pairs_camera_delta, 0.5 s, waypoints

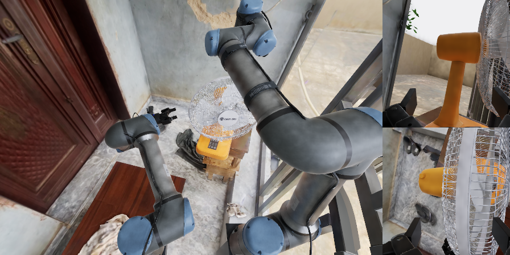R 195 -277 881, 0 40 91, 4 91 -40, 82. L -97 -98 1215, 95 -30 -5, 15 61 -78, 88. Camera 1153, 0 -63 -77

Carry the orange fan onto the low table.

R: grip=+1 | L: position x=+198 y=-38 z=+12 rotation rx=+8.5 ry=+7.2 rz=+15.3
